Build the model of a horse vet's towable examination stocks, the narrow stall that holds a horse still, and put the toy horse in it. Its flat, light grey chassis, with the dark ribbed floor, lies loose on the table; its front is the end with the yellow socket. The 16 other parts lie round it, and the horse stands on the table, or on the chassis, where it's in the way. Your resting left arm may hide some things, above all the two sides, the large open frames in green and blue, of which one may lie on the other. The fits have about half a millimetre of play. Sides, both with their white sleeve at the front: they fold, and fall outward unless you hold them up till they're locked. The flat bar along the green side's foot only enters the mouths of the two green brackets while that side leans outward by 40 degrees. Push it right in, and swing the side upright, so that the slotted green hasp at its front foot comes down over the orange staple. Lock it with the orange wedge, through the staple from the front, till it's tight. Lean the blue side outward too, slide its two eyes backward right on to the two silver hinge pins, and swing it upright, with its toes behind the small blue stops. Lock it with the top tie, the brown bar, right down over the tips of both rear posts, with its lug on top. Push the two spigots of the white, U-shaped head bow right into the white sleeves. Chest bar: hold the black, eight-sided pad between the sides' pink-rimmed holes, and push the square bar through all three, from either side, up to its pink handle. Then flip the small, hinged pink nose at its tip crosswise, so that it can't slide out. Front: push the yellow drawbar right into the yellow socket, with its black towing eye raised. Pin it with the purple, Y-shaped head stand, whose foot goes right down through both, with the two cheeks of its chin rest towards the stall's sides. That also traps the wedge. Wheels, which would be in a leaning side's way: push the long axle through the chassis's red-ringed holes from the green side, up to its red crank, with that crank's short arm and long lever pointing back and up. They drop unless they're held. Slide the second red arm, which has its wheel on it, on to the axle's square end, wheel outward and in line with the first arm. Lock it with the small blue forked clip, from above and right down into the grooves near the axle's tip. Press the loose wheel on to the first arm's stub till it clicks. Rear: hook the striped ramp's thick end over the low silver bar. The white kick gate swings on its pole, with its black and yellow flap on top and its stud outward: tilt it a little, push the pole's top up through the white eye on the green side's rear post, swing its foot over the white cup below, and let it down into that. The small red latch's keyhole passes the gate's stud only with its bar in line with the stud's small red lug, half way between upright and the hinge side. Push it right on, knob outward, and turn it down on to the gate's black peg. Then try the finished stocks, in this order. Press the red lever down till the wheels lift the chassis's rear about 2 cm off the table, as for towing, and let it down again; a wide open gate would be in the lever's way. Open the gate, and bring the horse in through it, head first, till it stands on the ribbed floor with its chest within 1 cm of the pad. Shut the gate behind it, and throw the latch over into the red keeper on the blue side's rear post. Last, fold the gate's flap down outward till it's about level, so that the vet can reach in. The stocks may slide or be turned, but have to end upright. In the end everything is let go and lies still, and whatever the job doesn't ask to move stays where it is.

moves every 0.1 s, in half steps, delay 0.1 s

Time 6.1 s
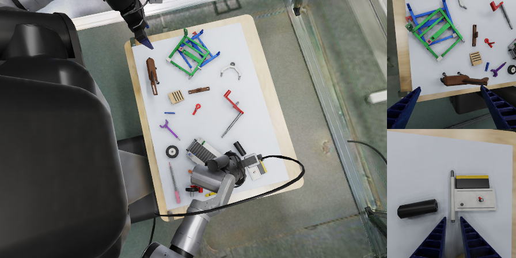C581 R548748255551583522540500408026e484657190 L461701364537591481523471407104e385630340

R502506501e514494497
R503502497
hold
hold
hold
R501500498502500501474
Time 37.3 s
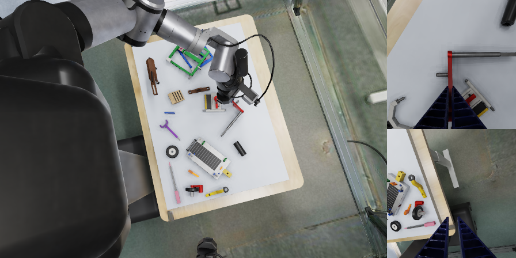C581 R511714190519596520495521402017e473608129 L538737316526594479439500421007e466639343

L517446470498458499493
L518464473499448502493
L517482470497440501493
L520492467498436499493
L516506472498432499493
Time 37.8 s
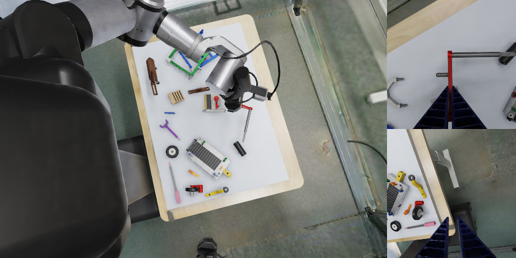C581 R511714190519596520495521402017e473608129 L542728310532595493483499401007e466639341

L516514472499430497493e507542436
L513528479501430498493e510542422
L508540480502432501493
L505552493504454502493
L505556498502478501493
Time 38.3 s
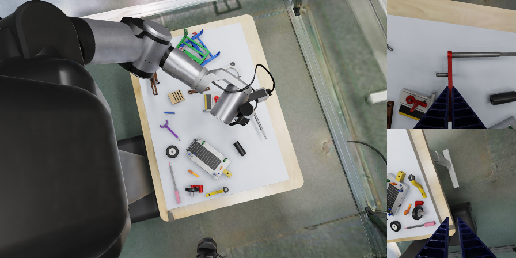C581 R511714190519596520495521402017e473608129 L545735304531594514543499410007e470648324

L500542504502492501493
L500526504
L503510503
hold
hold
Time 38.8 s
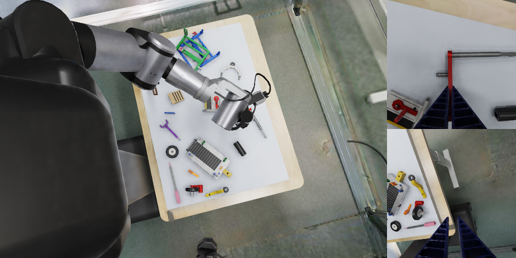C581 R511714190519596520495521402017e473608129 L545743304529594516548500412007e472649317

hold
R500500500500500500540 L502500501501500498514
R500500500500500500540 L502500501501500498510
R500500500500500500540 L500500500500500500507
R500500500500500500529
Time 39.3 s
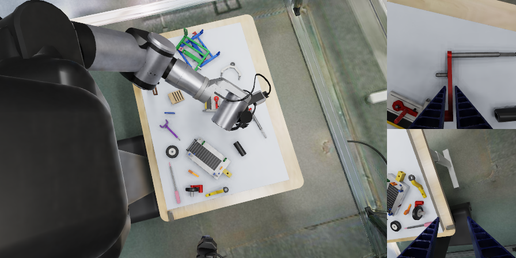C581 R511714190519596520495521402056e473608129 L545743304530594517548500412017e472649317

R500500500500500500516
R500500500500500500505
hold
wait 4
R507504516500496496500 L496478498
R513510531499492493500 L495458496
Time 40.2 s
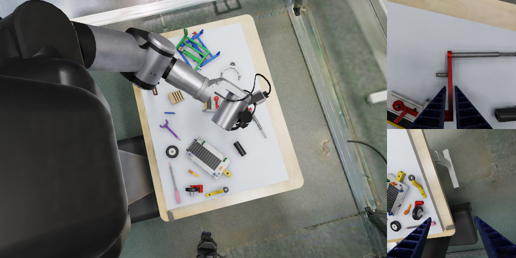C581 R511714190520596520495521402077e473609130 L545742304530594517548500412017e471649319

R521518565499488491500 L481444505496500498500
R533526585499484487500 L463438517
R537528595500482485500 L434454545494498500500
R538530593497482486500 L416468557489500500500
R537530595497482486500 L402478572490500503500
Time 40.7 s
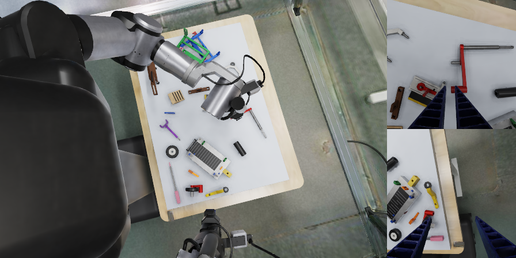C581 R519719208528594521510519402077e476628138 L535729311529595514549498413017e461648333

R538532593498480484500 L404476567489500500500
R536532592498480484500 L404476567489500500500
R536532592497482486500e516560578 L404476567491500501500
R538532593497482486500e516554582 L405476569491500501500e393452556
R538532591497482486500 L405476569489500500500e394440548
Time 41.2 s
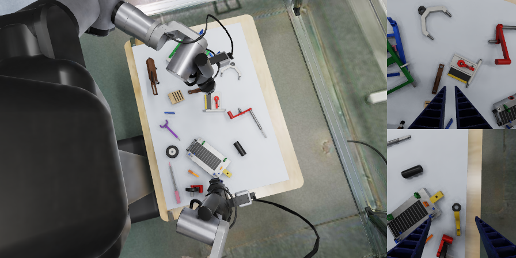C581 R529727232538589525530513406077e482646157 L510724329528596505549490413017e435639353

R538532593497480486500 L403476573491498501500
R538532593498480484500 L404476571491500501500
R537532590496482483500 L402476570491500501500
R537534589495482485500 L401476574493498501500
R532528580496484488500 L410480567493498501500
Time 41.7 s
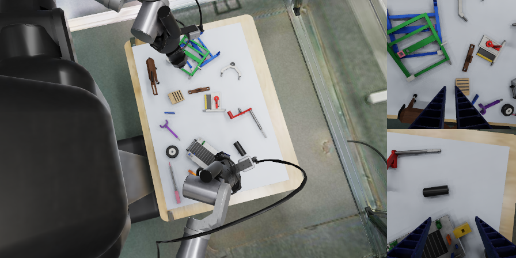C581 R539735256545584530547506412077e487653178 L485717347528596496549482415017e413618364

R528524563496486488500 L419482562495500502500
R519518544499490493500 L440488547497500503500
R512512529498494495500 L459494531e484468498
R505506513 L481496514e487492495
R499502508 L494500504
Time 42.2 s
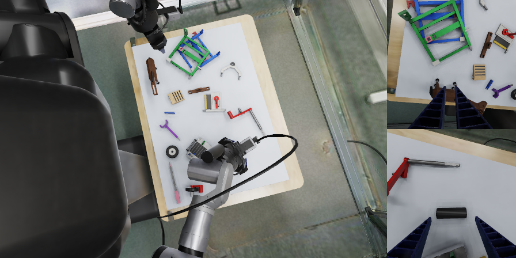C581 R545739269549581532555500417077e490654191 L470714359527596492549480415017e406600366

hold
hold
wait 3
R500506500
R502512501
R502514501
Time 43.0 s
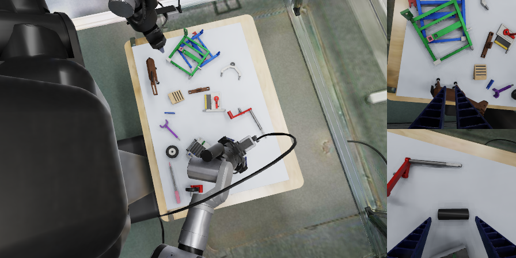C581 R545740269549581533556500417077e490654192 L470714359527596492549480415017e405600366

R504514502500502500500
R502510501
R503510499
R504510502e511494505
R504512502e512494507
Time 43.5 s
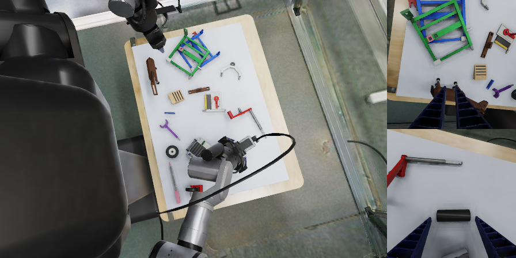C581 R545743270549581532555500416077e490655194 L470714359527596492549480415017e405600366

R504514500
R503516497
R502514501
R502508501
R500506500
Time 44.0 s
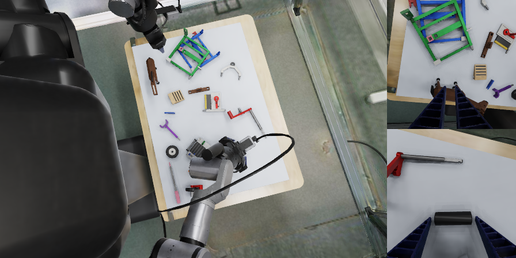C581 R546747270549581532555500416077e491654196 L470714359527596492549480415017e405600366

R502508501
R502506501
Re511494500
Re510494497
R502500496
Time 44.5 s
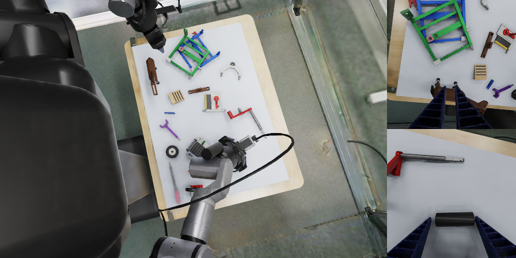C581 R546748271549581533555500416077e492654198 L470714359527596492549480415017e405600366

R500502496
R500502496
R500502496
hold
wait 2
R500500500500500500460
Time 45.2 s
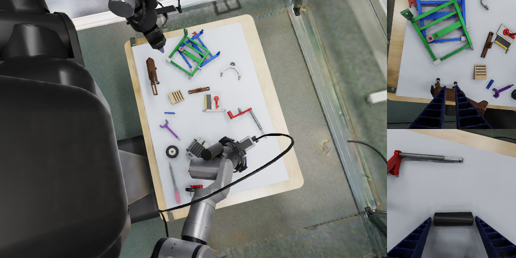C581 R546748270549581532555500416077e492653197 L470714359527596492549480415017e405600366

R500498500502500501460
R500498500502500501460
R500500500499500502460
R499500502499500502460
R501498503500500500460
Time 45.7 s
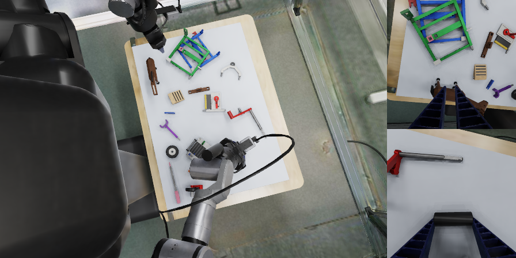C581 R546748270549581532555500417061e492653196 L470714359527596492549480415017e405600366

hold
hold
R499480502
R500458500
R505460461500504500490
R509470424502508501490
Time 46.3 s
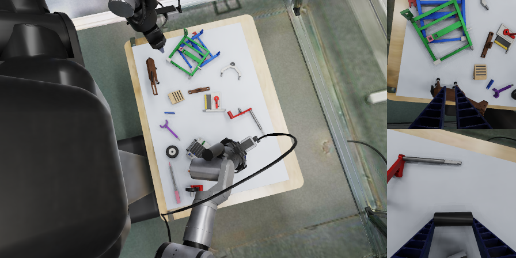C581 R546743268549581532555500416062e493652193 L470714359527596492549480415017e405600366

R508490395500512500490
R507496397500512500490
R503522434500506500490
R504540474
R498538495
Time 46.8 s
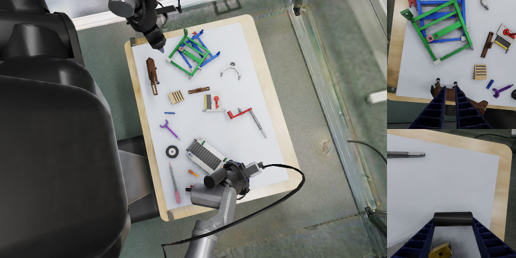C581 R549743248552581529549500413062e492651177 L470714359527596492549480415017e405600366

R498528495
R500512500
R498504499
hold
hold
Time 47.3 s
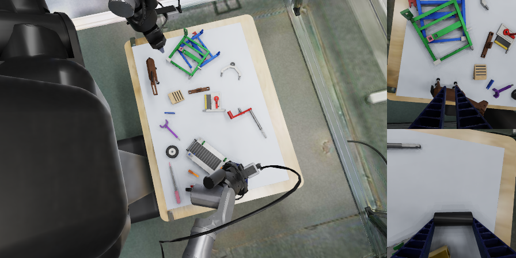C581 R548748247552581528549500413062e490652179 L470714359527596492549480415017e405600366

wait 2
R500500500502502501540
R500500500502502501540
R502500501500500500536
R502500501500500500516
hold
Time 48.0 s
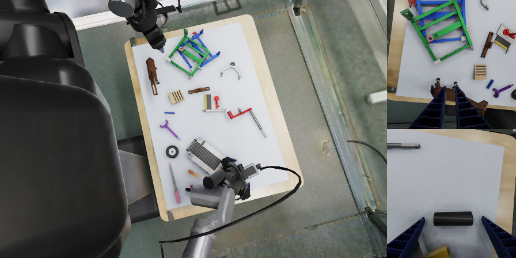C581 R548748247551581528548500412101e490652178 L470714359527596492549480415017e405600366

hold
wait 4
R496480498
R493460497
R481440499504506506500
R471430501510514513500
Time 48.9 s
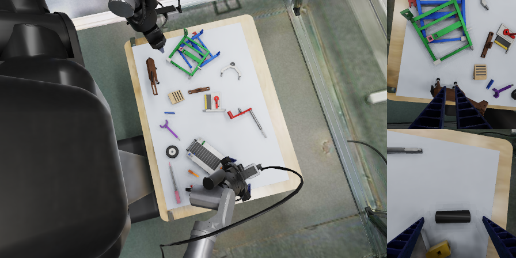C581 R546741246550582528546502411102e490651176 L470714359527596492549480415017e405600366

R460436514519532523500
R450450521525544534500
R445470525521550539500
R450482523514552540500e476524531
R447496524509552541500e479528547
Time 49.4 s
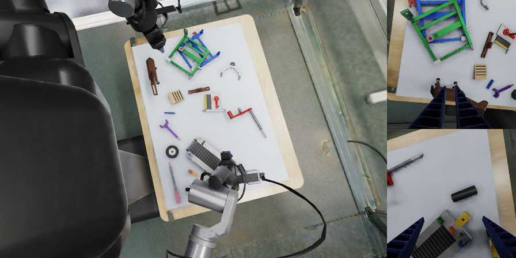C581 R535731250537589525510523403102e489651174 L470714359527596492549480415017e405600366

R451504519503554540500
R453520513494552541500
R457526515489552539500
R466532510483548532500
R471534508482542527500
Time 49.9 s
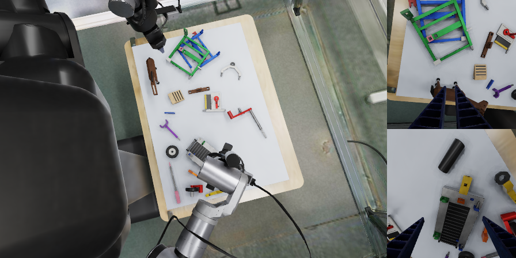C581 R523734255512599511456515412102e487656189 L470714359527596492549480415017e405600366

R481526503486530518500
R487518499490518513500e524486527
R494508498495508507500e522488509
R505504493
R502502496
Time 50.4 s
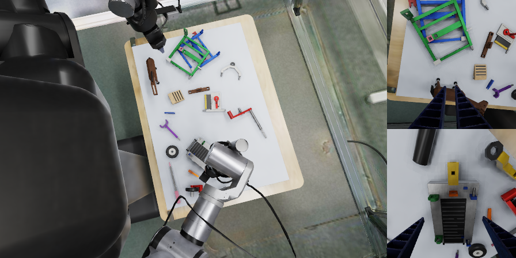C581 R519739256500600501438501421102e490655199 L470714359527596492549480415017e405600366

hold
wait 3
R499506497
R501512498498502499500
R501516498
R499514502e515492500
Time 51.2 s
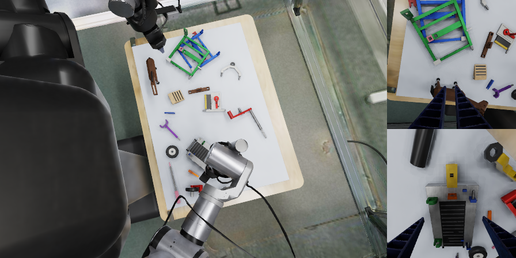C581 R519741256500600500438500422102e490654200 L470714359527596492549480415017e405600366

R499510502e520490498
R504510495
R501514498
R499516497
R497514501
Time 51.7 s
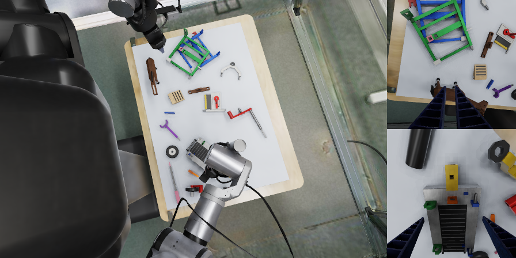C581 R519744256500600500437500422102e492653200 L470714359527596492549480415017e405600366

R499514502e516490504
R499514502e517490505
R504510495
R501508498
R500508500
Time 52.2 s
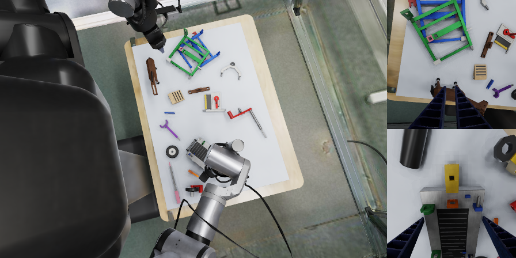C581 R519747256500600500438500422102e494652200 L470714359527596492549480415017e405600366

R499506502
Re507494503
Re508494501
hold
hold
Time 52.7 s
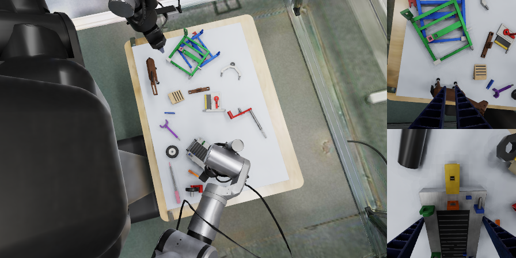C581 R519748256500600500438500422102e495652201 L470714359527596492549480415017e405600366

hold
R500500500498500499460
R500500500498500499460
R497500501498500499460
R499500502500500500460
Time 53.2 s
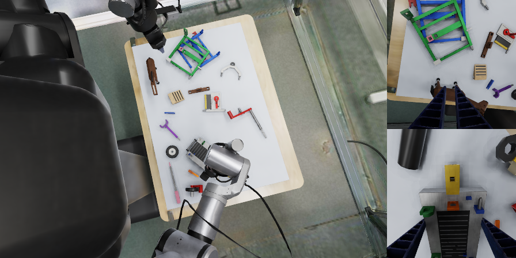C581 R519748256500600499437500422092e495651201 L470714359527596492549480415017e405600366

R499500502500500500460
hold
R498482499
R498464499
R500458506
R500462511
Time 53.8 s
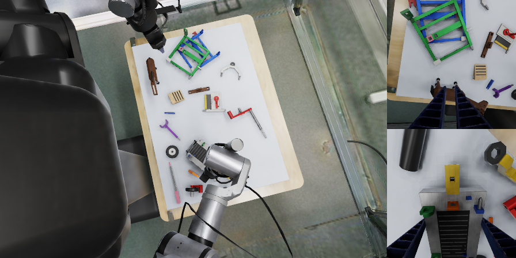C581 R518744255500600498437499422092e495651199 L470714359527596492549480415017e405600366

R501478507
R501490507e510494496
R501496507
R503496508
R502496505
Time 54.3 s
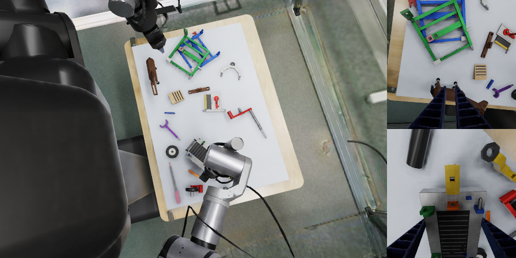C581 R518741255500600499437499422092e497650197 L470714359527596492549480415017e405600366

R500496504
R502496505
R500496506
R500496506
R500480504
R500466504
R501450507
R503440508
R503450508
